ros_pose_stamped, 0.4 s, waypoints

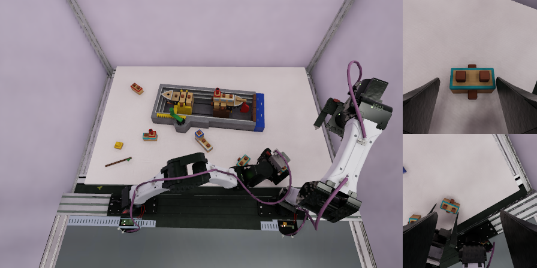R 216 -432 260, 42 -25 -87, -52 -85 -1, 86. L 175 -306 44, 54 -81 -23, -83 -55 -1, 78. Camera -168 6 935, 48 2 -88, 2 -100 -2
right_pose: {position: {x: 0.2164, y: -0.4318, z: 0.2596}, orientation: {x: 0.931, y: -0.264, z: 0.242, w: 0.066}}
right_gripper: {position: 0.0864}
left_pose: {position: {x: 0.1752, y: -0.3059, z: 0.0442}, orientation: {x: 0.689, y: -0.374, z: 0.549, w: 0.291}}
left_gripper: {position: 0.0784}

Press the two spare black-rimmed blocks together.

right_gripper: {position: 0.0866}
left_pose: {position: {x: 0.1729, y: -0.3149, z: 0.0467}, orientation: {x: 0.677, y: -0.368, z: 0.559, w: 0.305}}
left_gripper: {position: 0.0786}
